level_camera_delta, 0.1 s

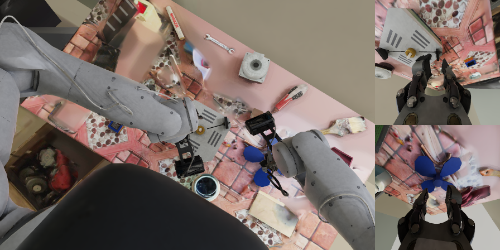R 235 1004 57, -1 100 0, 92 1 40, 43. L -37 971 124, 0 100 0, -96 0 -28, 23. Camera 1078, 0 99 15, 100 0 0

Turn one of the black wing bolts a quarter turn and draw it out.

R500500500500500500501 L500513499500493500499
